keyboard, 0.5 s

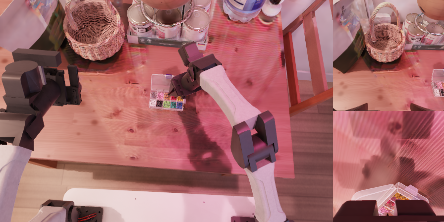R 22 893 356, -26 96 11, 40 21 -89, 2. L -266 676 288, 7 62 78, 100 0 -8, 74. Camera 933, 1 95 31, 100 -1 0

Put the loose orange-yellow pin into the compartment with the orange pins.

R> a1 x2
